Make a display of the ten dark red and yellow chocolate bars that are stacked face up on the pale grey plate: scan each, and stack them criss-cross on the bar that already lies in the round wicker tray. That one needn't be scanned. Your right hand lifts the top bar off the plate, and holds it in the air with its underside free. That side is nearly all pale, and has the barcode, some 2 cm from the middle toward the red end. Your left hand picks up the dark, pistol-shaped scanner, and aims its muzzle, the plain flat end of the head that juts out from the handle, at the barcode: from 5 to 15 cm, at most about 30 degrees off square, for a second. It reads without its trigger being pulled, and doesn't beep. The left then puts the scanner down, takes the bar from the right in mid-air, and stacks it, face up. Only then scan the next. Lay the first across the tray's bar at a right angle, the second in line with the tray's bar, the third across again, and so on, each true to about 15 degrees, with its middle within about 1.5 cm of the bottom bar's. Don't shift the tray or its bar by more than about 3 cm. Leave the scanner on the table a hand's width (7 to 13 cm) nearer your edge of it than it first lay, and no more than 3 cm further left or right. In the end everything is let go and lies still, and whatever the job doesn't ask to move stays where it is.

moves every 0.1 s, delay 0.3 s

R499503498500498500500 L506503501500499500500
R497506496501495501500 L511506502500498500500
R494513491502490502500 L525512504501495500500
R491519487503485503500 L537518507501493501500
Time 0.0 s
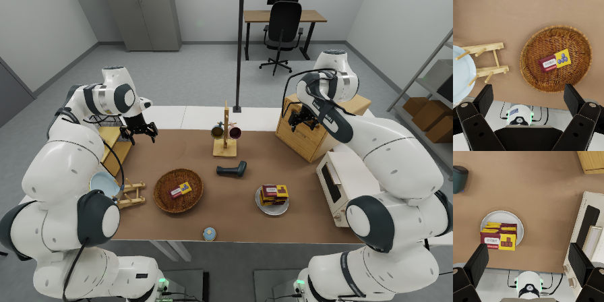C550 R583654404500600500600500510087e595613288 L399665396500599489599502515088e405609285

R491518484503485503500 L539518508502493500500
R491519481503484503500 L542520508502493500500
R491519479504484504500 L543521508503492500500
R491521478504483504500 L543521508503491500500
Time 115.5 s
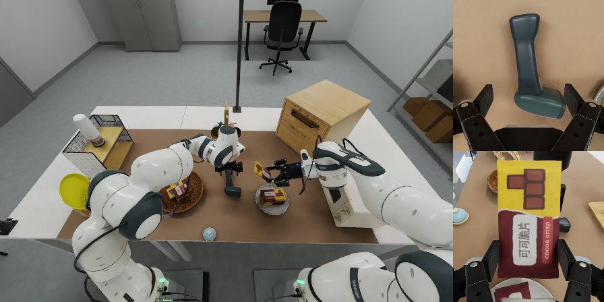C550 R543696372412545513515500599066e605611257 L500725390502600499600498497087e429618302

R496502499500498503490 L498498503500495504500
R497503499 L495498503500498504500
R497503498 L492498503500499504500
R498503498 L491497503500500504500
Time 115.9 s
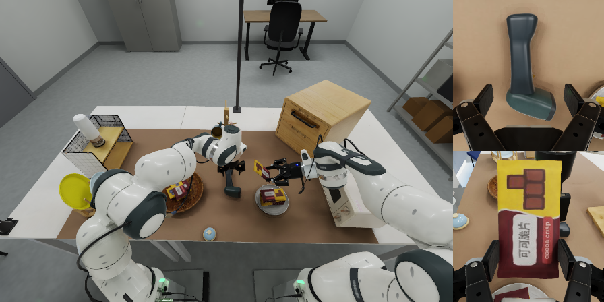C550 R542695372410542514515500599066e606611257 L503725390501600499600499506087e430619303

R498503498 L491497503500500504500
R498503499 L492497503500501503500
R499503500 L493498503
L496499502
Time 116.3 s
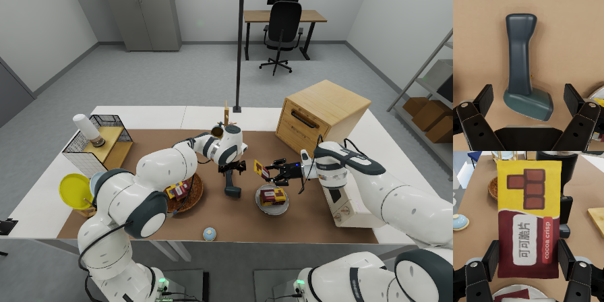C550 R542695372410541513514500599066e605611258 L502725390500600499600500507087e431620303

L498500500
R500498501
R500497502
R500497502
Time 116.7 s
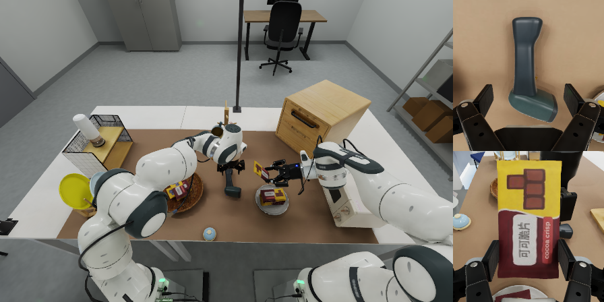C550 R542696371409540512513500599066e605610259 L501724391498600499600502507087e431620303

R500498501
hold
hold
hold
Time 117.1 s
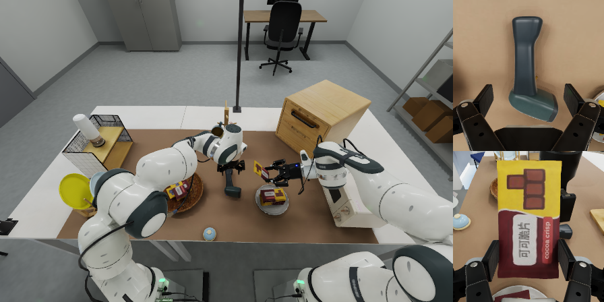C550 R542696372409540512513500599066e605610259 L501724391498600499600502506087e431620303

L498507500500501500486
L496514499500501500486
L495528499500501500487
L494541499
L495544500
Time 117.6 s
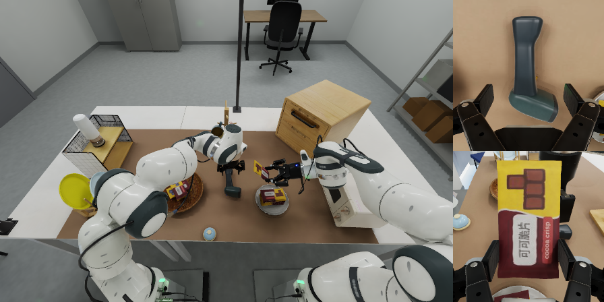C550 R542696372409540512513500599066e605610259 L501725391498600499600502506074e431620304

L497547500
L498548501
L499538501502502498500
L499524501502501498460
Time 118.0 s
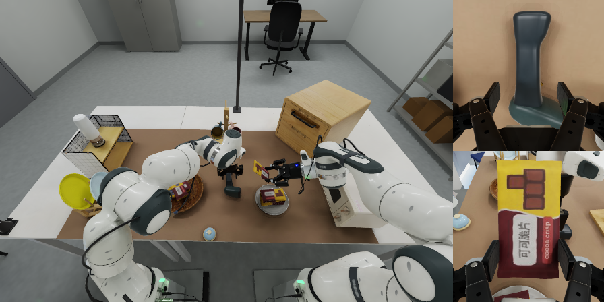C550 R542696372409540512513500599066e605610259 L499737390496600497600504506074e433623307

L500511501502501498460
L500502502503501498460
L500499502503501498460
L500499501502501498460
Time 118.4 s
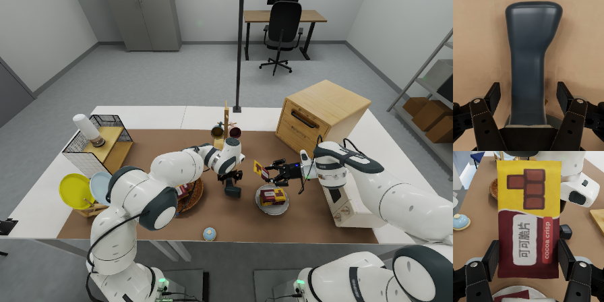C550 R542696372409540512513500599066e605610259 L499746390496600497600504506057e435625309

L500499501502501498460
L499499500502501498460
L498499499
L498499498
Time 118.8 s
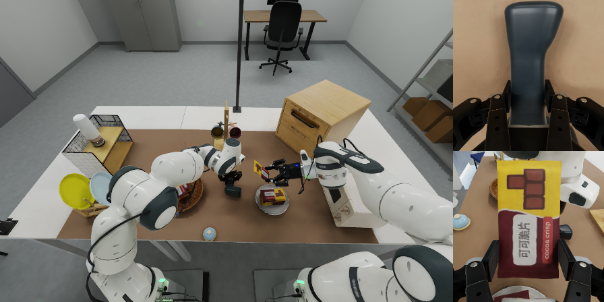C550 R542696372409540512513500599066e605610259 L499746391497600498600503506042e435625310

L497499498
L497500498
L500489499499500498490
L503479500498500497490
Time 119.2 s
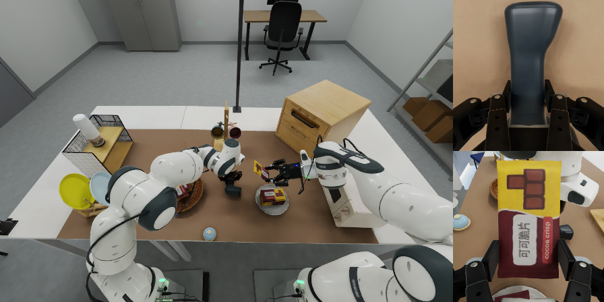C550 R542696372409540512513500599066e605610259 L499746391498600500600502505042e435625309

L510470502497500491490
L516465502495499485490
L521463503493499480490
L524464505493499478490
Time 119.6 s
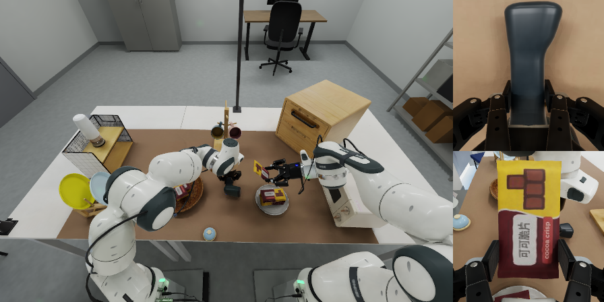C550 R542696372409540512513500599066e605610259 L499744392500600500600500505042e433624308

L526465506493499476490
L529466507493500475490
L530467508493500476490
L531468508493500477490
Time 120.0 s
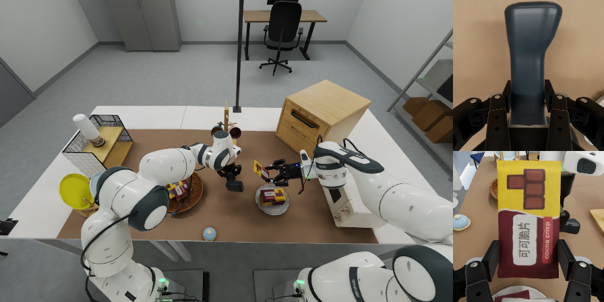C550 R542696372409540512513500599066e605610259 L503734393520598494598481506042e429621308

L527473506494500481490
L524478504495501485490
L519484501495501490490
L516487500495501493490
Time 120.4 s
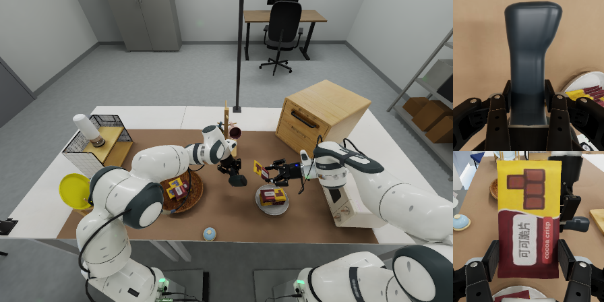C550 R542696372409540512513500599066e605610259 L509727395540591490592461508042e426621308

L515489499496501495490
L514490499496501496490
L513491499496501496490
L513491499496501496490
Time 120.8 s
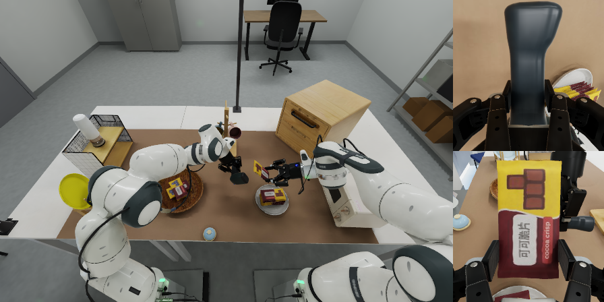C550 R542696372409540512513500599066e605610259 L510725396545589490589456508042e425620308

L511493501496501496490
L508497502497501498490
L504501502
L502503502
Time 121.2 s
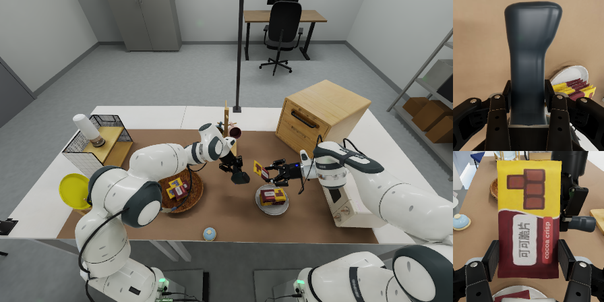C550 R542696372409540512513500599066e605610259 L512723395547587487588454509042e425621309

L501502501
hold
hold
L499499499
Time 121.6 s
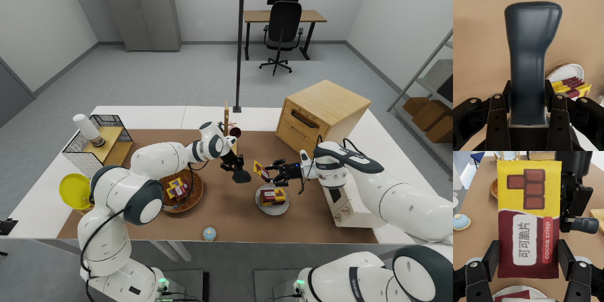C550 R542696372409540512513500599066e605610259 L514723396547587485588453509042e425622310

L499499499
L498499499
L498499499
L498499499
L498499499
L498499499
L499499498
L499499498
L499499498
L499500498
L499500498
L498501498
L498501498
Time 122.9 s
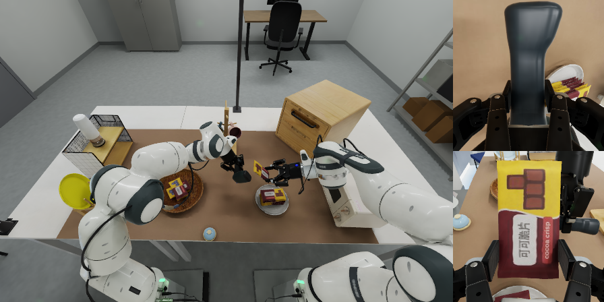C550 R542695372409540512513500599066e605610259 L514723396548587485588453509042e425622310

L499501499
L499501499
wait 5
L498497502
L496494504
L496494504
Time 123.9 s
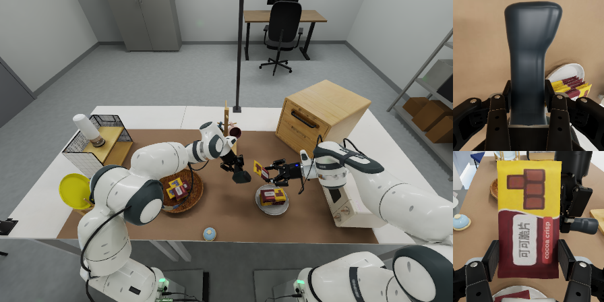C550 R542695372409540512513500599066e605610259 L513723395547587485588453509042e425621310

L496495503
L497498502
L498499501
L498500501
L498500501
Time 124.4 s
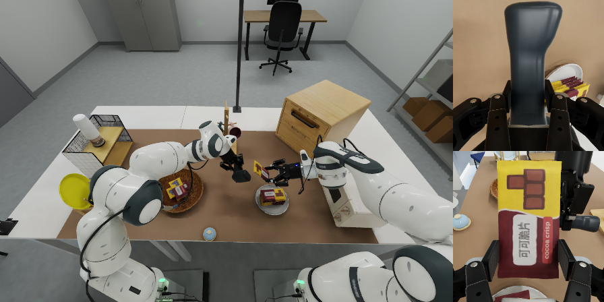C550 R542695372409540512513500599066e605610259 L513721396548587486588453509042e425621310

L498500501
hold
hold
hold
L501499501
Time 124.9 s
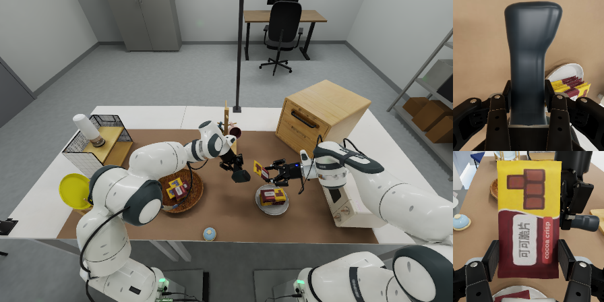C550 R542695372409540512513500599066e605610259 L512722396547587486588454509042e425621310

L502499501
L500502501501499502490
L498506500502499504490
L493514498503499511490
L491522496504499516490
L489528494506499521490
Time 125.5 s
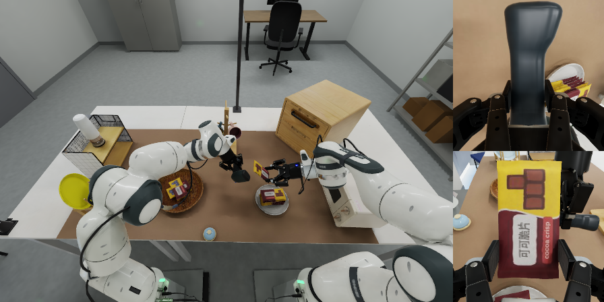C550 R542695371409540512513500599066e605610259 L511722396546588486589455509042e425621309

L489533493506499523490
L488536494507499524490
L488538495507499524490
L489539497507499521490
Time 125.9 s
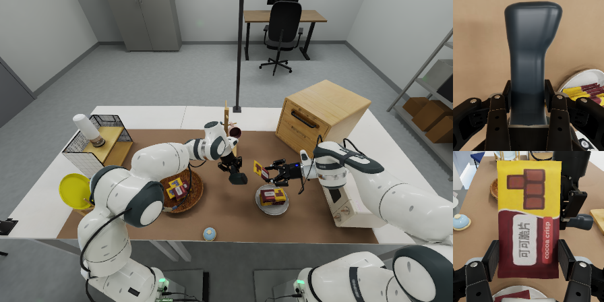C550 R542696371409540512513500599066e605610259 L507727395527596490596473507042e427622309

L491538497506499518490
L495538498504500512490
L499537498502500507490
L502528500501500503524
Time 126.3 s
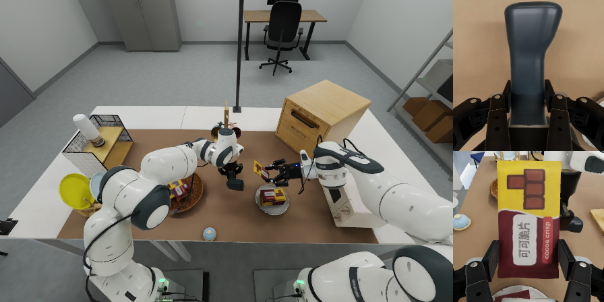C550 R542696371409540512513500599066e605610259 L502737393504600497600496506042e432623309

L504519502502500501524
L506511503503500499524
L508507503503500499518
L509507502502501499505
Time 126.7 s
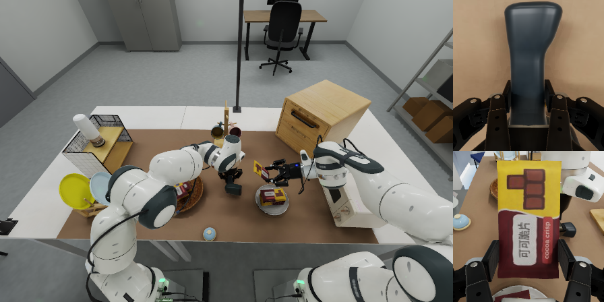C550 R542696371409540512513500599066e605610259 L499744392497600497600504506048e435625310

L508507501
L507507501
L505507501
L502506501
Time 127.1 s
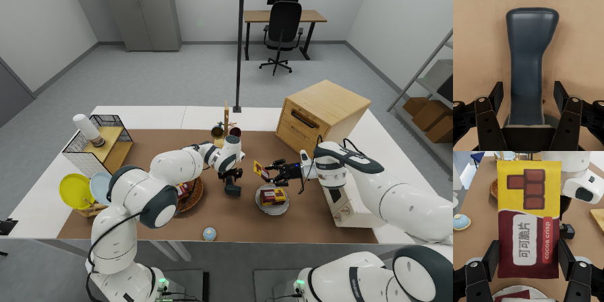C550 R542696371409540512513500599066e605610259 L500744393497600498600503506066e435626311

L500504501
hold
hold
R499501500500500498490 L500490500500500500522
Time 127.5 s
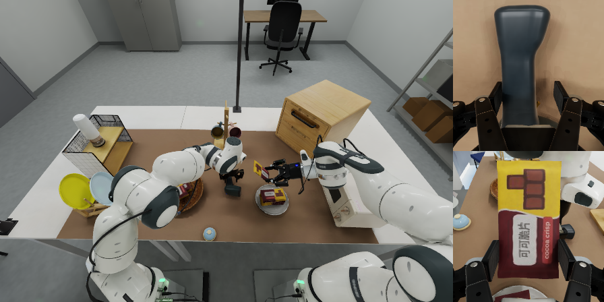C550 R542696371409540512513500599066e605610259 L501746393497600499600503506066e436627311

R499502500500499495490 L500482500500500500522
R499504500499498491490 L499467499500501500521
R498505500499498487490 L497455496500502500508
R498503502500498487490 L494451493
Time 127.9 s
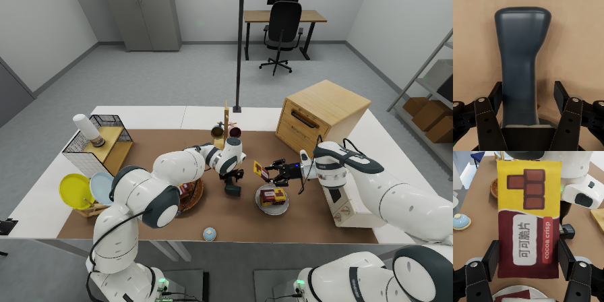C550 R542696371410543511512500599066e605611258 L502745394498600500600502506084e436626310

R497503503500498485490 L487448488499508500500
R498504503500497483490 L482449484499514500500
R498504504499498486490 L481460483499514500500
R498504505499497484490 L475463478499518500500
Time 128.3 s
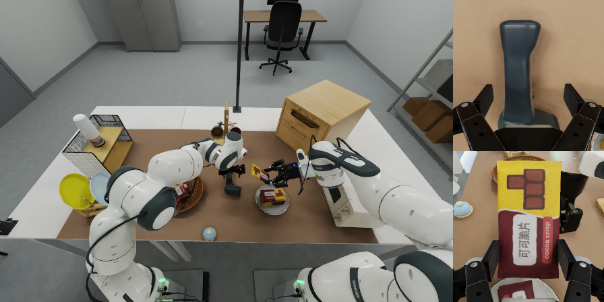C550 R541698370416553509510499600066e604611257 L503735395499600502600501505087e433623308

R498506505499497482490 L470465474499523499500
R498505505500497486490 L473473475498520499500
R496505505500497485490 L471470473498521499500
R497507505499497483490 L471467470498524498500
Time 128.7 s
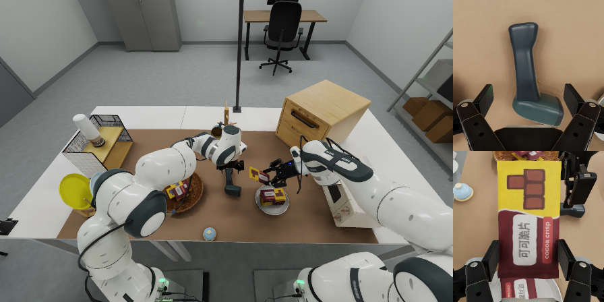C550 R541700369426567505506499600066e603611256 L499723394500600504600500490087e429619302

R498505506499498486490 L477473472498520498500
R496505507499497485490 L475470470498521497500
R496507507499497483490 L474467468498524497500
R496507508499498487490 L478474471498520498500
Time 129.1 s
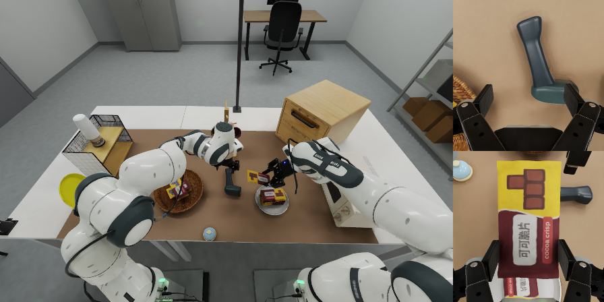C550 R541702368440580502502499600066e601611256 L492714391502600507595500469087e422614294

R490508508499498488490 L479474470498522497500
R486510509498497488490 L481475469498524497500
R474511509498498490490 L487481470498528497500
R462510510499498493490 L492485471499530497500
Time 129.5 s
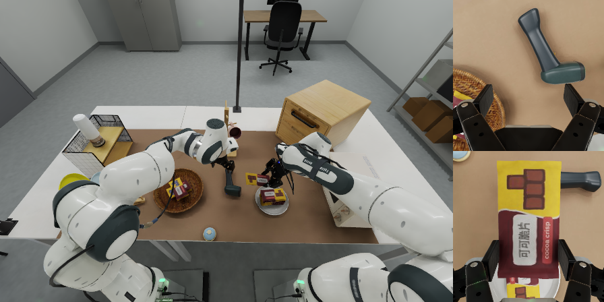C550 R540703367451587500500499600066e599610256 L487707388504600508588500453087e418611288

R453510511499499497490 L497491472499530496500
R448511511 L501495473499531496500
R445511511 L504497475500531496500
R444511511 L506497476500531496500
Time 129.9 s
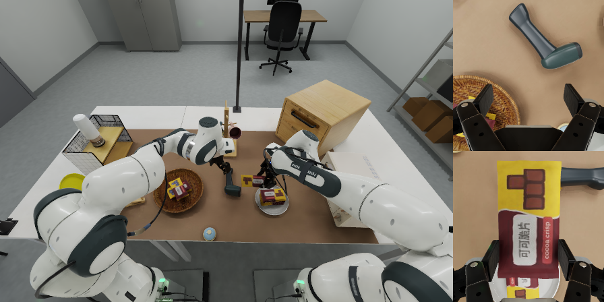C550 R533705367459591499498500600066e596610260 L485701383508599508573500432087e414609282

R445510511 L508497477501531495500
R446510510 L508496478501531495500
R455509509 L508496478501531494500
R463508509 L508496479502531494500
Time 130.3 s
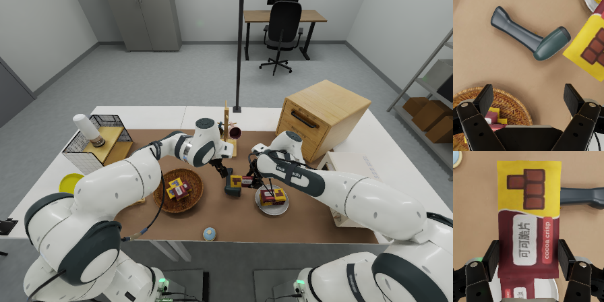C550 R519707368460592499498500600066e593610266 L486700379512599506551499414087e412608279

R475506508 L508498480502530494500
R483505508 L508499480502529495500
R488504507 L507508482501523496500
R491503506 L507513485500518496500
